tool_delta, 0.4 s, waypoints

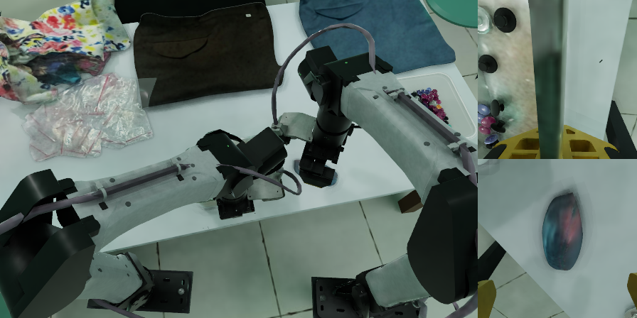R 137 608 272, 1 100 -3, 34 2 94, 93. L -43 659 202, -3 99 12, 19 12 -97, 3. Camera 709, -5 91 40, 100 5 0

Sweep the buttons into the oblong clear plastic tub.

R501499493497502500501 L498502499499500501540
